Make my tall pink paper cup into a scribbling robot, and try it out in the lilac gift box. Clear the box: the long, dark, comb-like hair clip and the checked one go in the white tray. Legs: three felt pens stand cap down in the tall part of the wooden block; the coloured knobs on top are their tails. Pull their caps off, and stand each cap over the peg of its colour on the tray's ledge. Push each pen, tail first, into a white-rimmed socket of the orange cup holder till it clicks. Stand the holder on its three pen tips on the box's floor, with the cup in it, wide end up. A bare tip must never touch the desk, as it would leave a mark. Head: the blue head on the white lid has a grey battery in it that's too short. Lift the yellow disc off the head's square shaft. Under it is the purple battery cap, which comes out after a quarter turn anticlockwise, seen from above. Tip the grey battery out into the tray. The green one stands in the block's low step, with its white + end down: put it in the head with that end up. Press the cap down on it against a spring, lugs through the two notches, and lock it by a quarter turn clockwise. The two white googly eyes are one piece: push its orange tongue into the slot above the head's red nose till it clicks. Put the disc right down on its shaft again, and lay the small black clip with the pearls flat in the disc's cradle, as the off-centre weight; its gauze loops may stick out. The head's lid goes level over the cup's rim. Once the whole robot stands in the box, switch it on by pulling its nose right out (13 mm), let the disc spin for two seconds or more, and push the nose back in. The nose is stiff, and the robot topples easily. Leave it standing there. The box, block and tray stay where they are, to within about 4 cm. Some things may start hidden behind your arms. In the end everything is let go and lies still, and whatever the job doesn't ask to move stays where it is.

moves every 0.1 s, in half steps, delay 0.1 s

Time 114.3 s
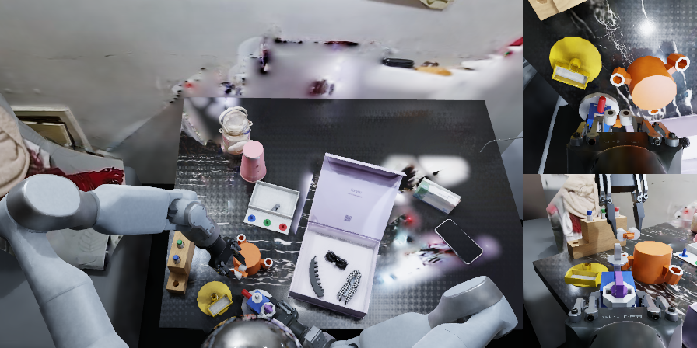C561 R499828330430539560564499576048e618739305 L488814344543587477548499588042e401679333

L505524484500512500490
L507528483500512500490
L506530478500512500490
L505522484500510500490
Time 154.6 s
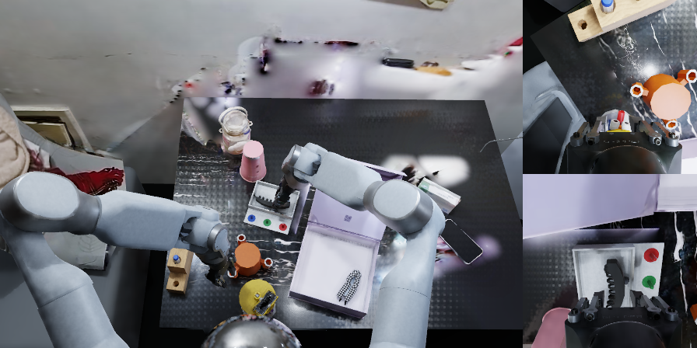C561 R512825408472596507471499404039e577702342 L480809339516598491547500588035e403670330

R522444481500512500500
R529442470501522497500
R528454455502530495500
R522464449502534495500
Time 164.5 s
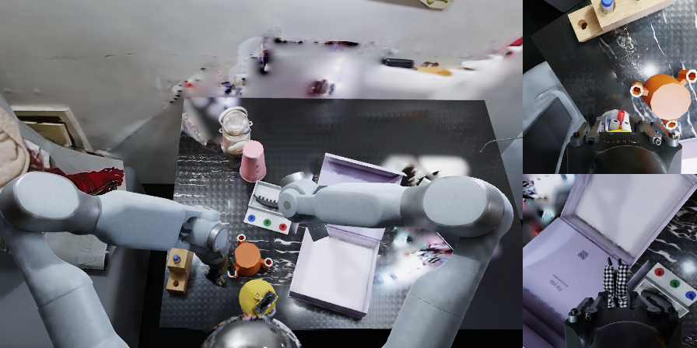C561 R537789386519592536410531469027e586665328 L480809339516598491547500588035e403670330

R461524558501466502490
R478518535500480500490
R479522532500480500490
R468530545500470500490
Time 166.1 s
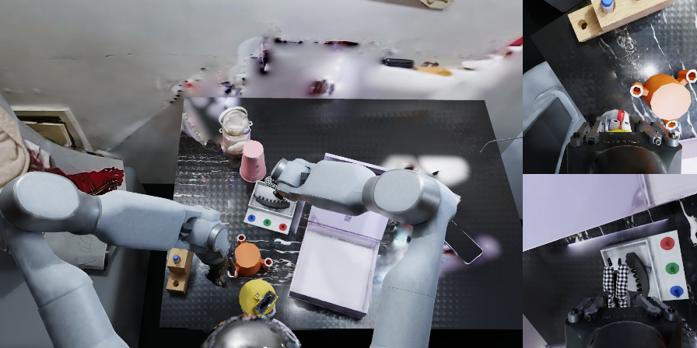C561 R517813415492592539449530420027e572683340 L480809339516598491547500588035e403670330

R492516514500492500490
R497514511e505522504
R498510513502496499490e508524502
R493512508500496500490
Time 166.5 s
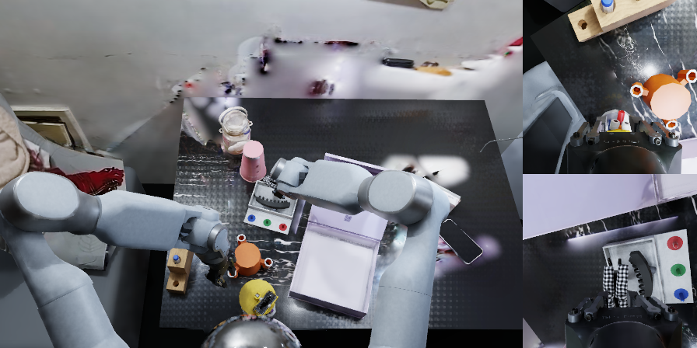C561 R515816417491592539452531418027e571687341 L480809339516598491547500588035e403670330

R493512508500494500490
R494510510
R500506504
Re509508500
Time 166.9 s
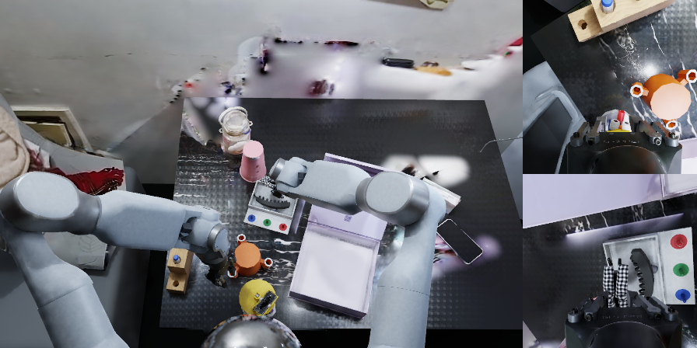C561 R514818418490592539455531416027e570689342 L480809339516598491547500588035e403670330

Re509506500
hold
hold
hold
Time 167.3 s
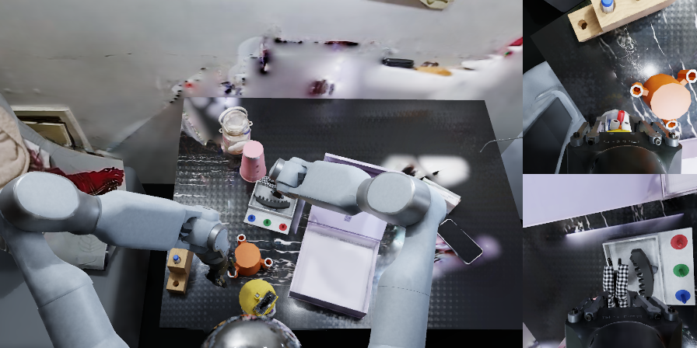C561 R514818418490592539455531416027e571690342 L480809339516598491547500588035e403670330

R501514502500484500490
R498530501500468500490
R509526500499480498490
R506522499e514528501
R498522501e516534500
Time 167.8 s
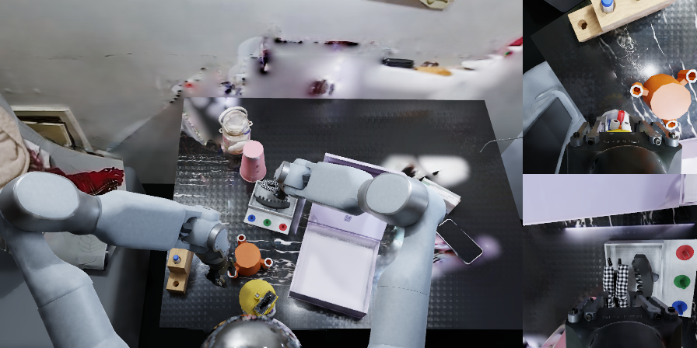C561 R514822418485592537467531411027e571692342 L480809339516598491547500588035e403670330

R498526496
R500514500
R499508503
R498510501e511522499
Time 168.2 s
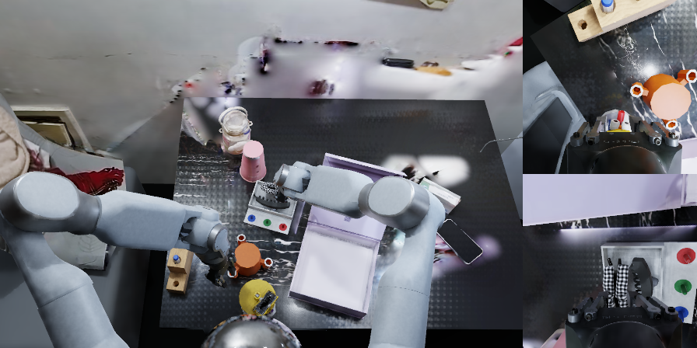C561 R514826418485592537467530411027e573697342 L480809339516598491547500588035e403670330

R497516499e513526500
R499516498
R501516502
R499508503
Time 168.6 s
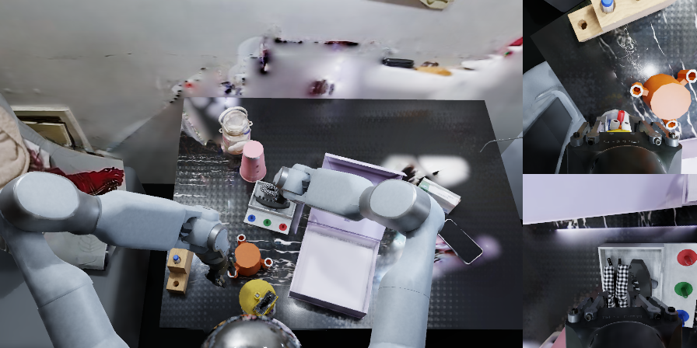C561 R514829418485592537467530411027e574700342 L480809339516598491547500588035e403670330

hold
hold
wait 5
R500500500500498500521
R500500500500498500521
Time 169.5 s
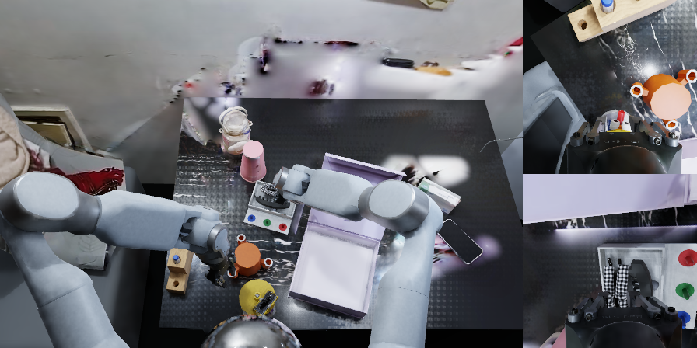C561 R514829418484592537468530410029e574701342 L480809339516598491547500588035e403670330

R503500501500500500517
R503500501500500500505
hold
hold
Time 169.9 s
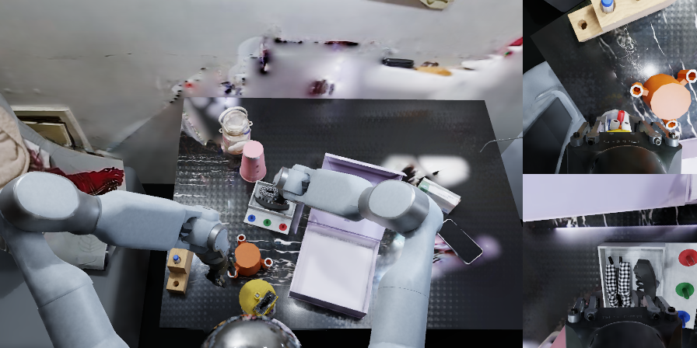C561 R514830418484592537468530410046e574701342 L480809339516598491547500588035e402670330

hold
R506486494 L489482479494496497500
R508474489 L479464457486492496500
R508466486 L473454446484490495500
R502478487 L485470465489494497500
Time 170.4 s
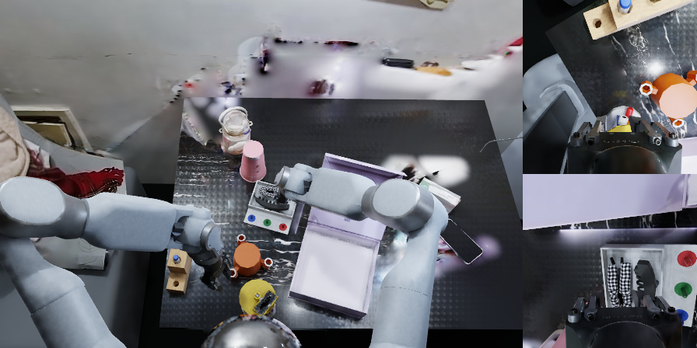C561 R515826417484592537468531410046e576698342 L476803332519597485543506590035e397669325

R500478488 L481496460487494498500
R503472485 L471508443482490496500
R505464484 L464512431477488495500
R500476488 L481508456486494496500
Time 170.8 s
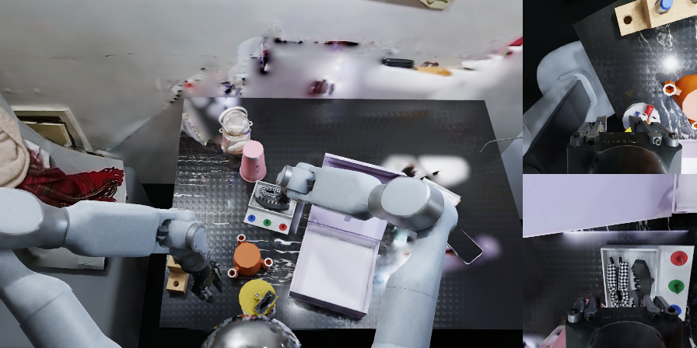C561 R516821415484592537468531410046e579694340 L472803324522595476538514591035e391669321

R492478468497510504509 L495504487
R486474444495520507509
R482478451497512506506
R476488447495516507514
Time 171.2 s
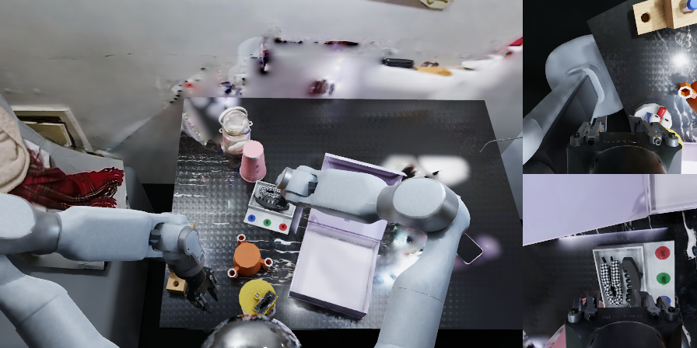C561 R515816409485592537460529413054e582691339 L471803320524593473537517592035e388670319

R473494437493526508512e505492497
R469498439493518508509e496488500
R472498440495518507514
R474498435494526510513
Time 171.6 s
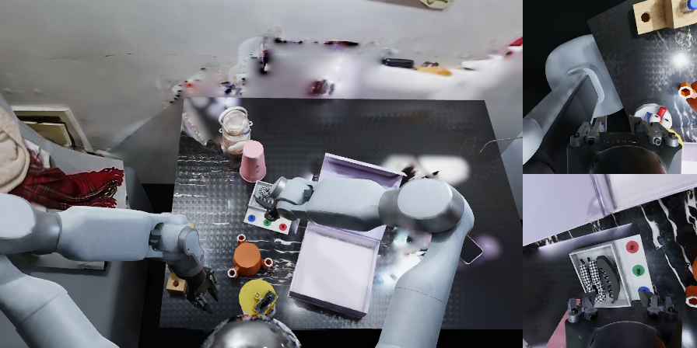C561 R510815399486592537445524420068e584690338 L471803320524593473537517592035e388670319

R471500438494520510509e498498501
R471500438493520508515e492494502
R474496435495524507513
R470496441495518507509
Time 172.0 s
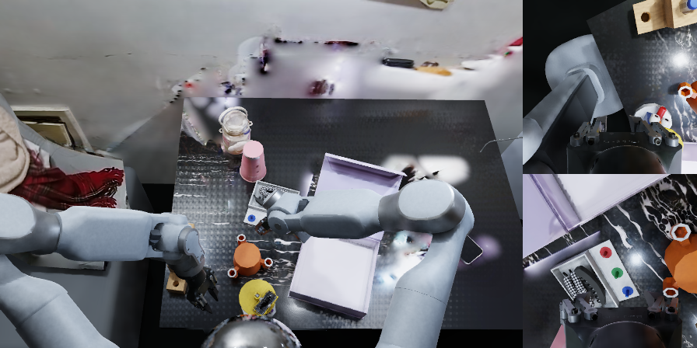C561 R506814388487592536430517431086e584691338 L471803320524593473537517592035e388670319

R470500437493520508511
R469498435494526510509
R470500437493518508506
R470498437495518507500
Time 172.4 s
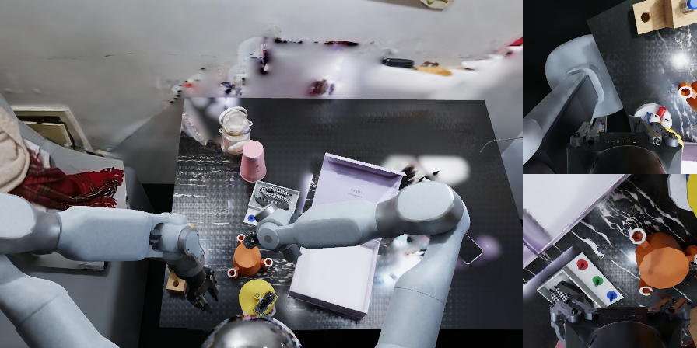C561 R501814377488593535418511443099e584694338 L471803320524593473537517591035e388670319

R472496440496522509500e502536504
R470500437493518508500e502540504
R483502461496512505500
R485498469497508504500
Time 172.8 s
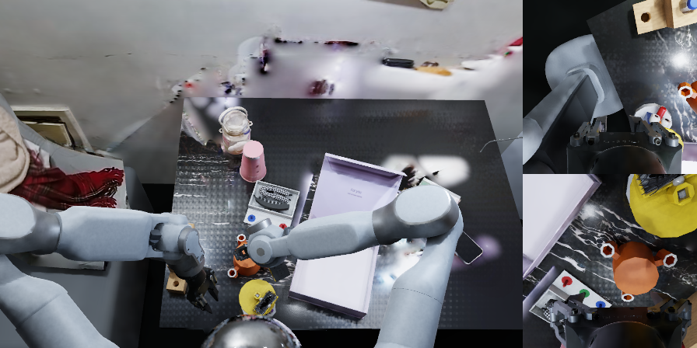C561 R496813367488593535410505456100e583699339 L471803320524593473537517591035e388670319

R485498467496510505500
R485500467496510505500
R487500473497508504500e501526502
R489500476499506503500e503526501
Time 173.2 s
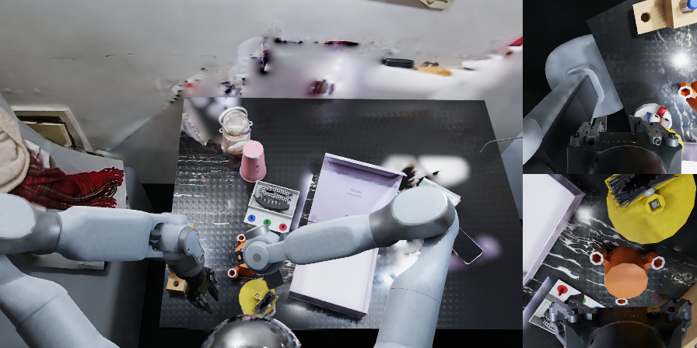C561 R495813362489593534407503462100e583701340 L471803320524593473537517591035e388670319

R489500479497504504500
R492498481497504504500
R492498481498506501500
R494500481498506501500
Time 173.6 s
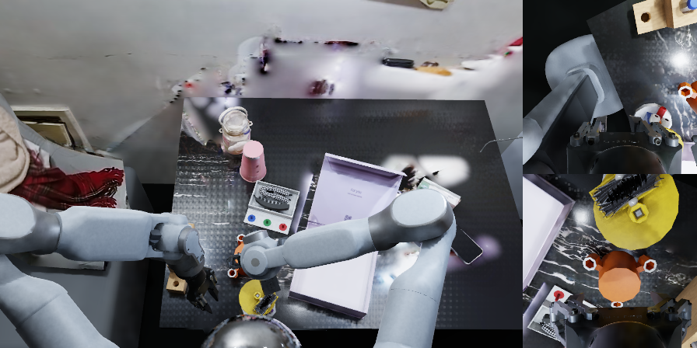C561 R493813359488593534406501466100e583704340 L471803320524593473537517591035e388670319

R492500486e502516499
R497500490e505514497
R497500495
hold
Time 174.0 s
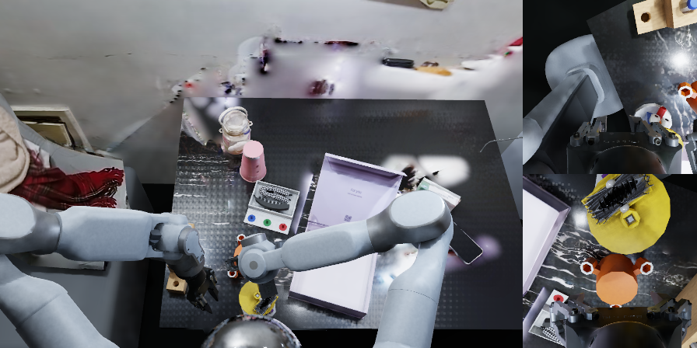C561 R492813358489593534405500468100e582707340 L471803320524593473537517591035e388670319

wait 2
R498522508
R495540516
R500536513
R499530510
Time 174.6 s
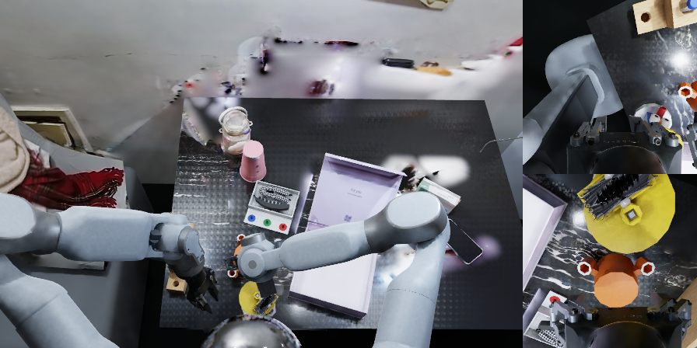C561 R492818360488593534405500468100e582710340 L471803320524593473537517591035e388670319

R497530511e499532498
R498532508e501536497
R499526507
R499518507
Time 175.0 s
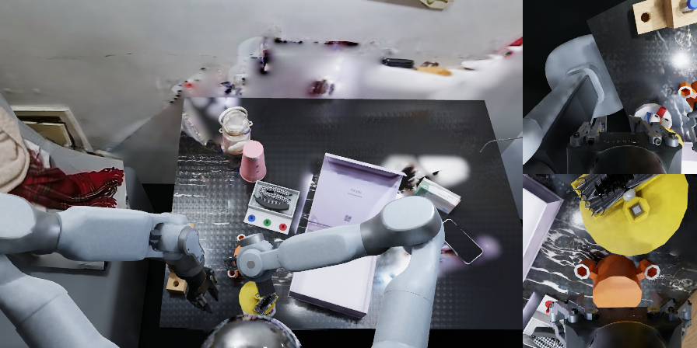C561 R491823362488593534405500468100e581715340 L471803320524593473537517591035e388670319

R498516505
R497516504
R498516505e503522496
R498516505e504526495
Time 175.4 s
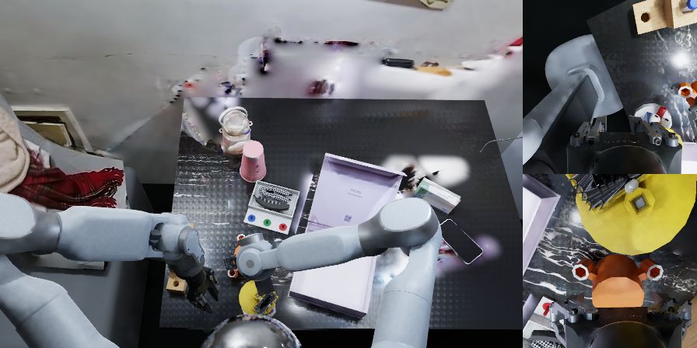C561 R491825363488593534405500468100e580716340 L471803320524593473537517591035e388670319

R499512503
R502506504498502501460
R501502502500500500460
R501500502500500500460
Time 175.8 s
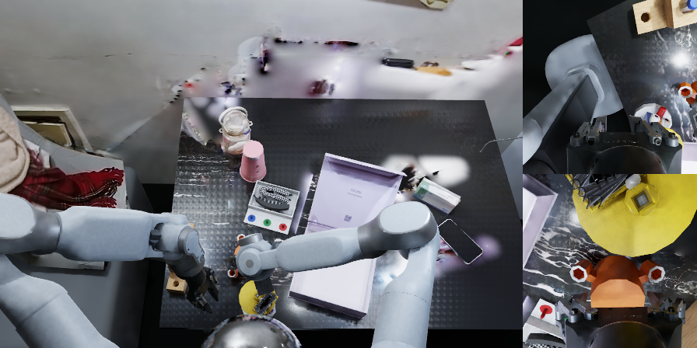C561 R490827363488593533405500468079e581719339 L471803320524593473537517591035e388670319

R500500500500500500460
R502500499500500500460
R502500499500500500460
hold
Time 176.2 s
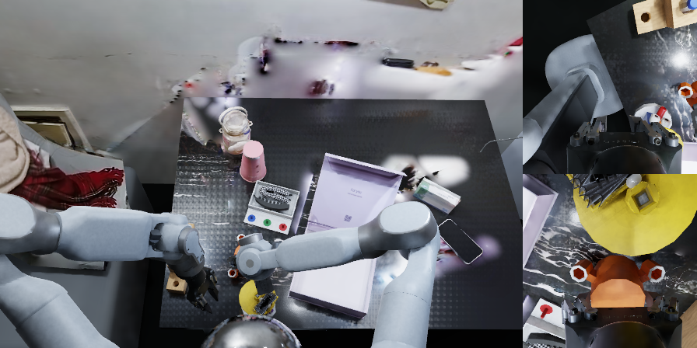C561 R490827363488593534405500468079e581719339 L471803320524593473537517591035e387671319

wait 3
R500466500 L503474514494492489511
R500430500 L506450528489484476511
R493416504502502512490 L504440545491478471519
R492426502502502524490 L503440544489478472514
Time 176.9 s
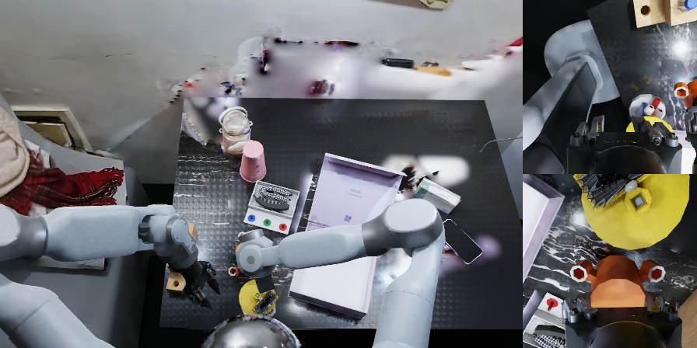C561 R490817363486593534405497468079e586715338 L472795324539587470531518593048e380673312

R498446496501504531490 L505440543489478472520
R496454497501506536490 L504440545490480473513
R498462492499506537490 L502440542489480472519
R500462491499506537490e585522438 L503438544489480472513e464536458
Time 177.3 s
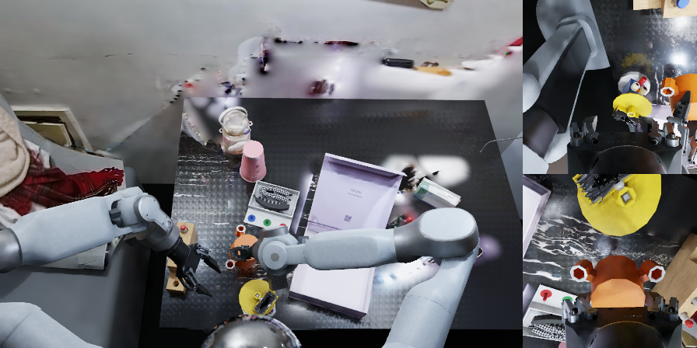C561 R490808363468588535407477471079e599714331 L474784331557576470523520595068e372677303

R500462491500506538490e580524434 L503438544489478472520
R498462492499506539490 L507438542489480472514
R501464493499506537490 L506442540489480472518
R500462496499506537490 L504442541489480472511
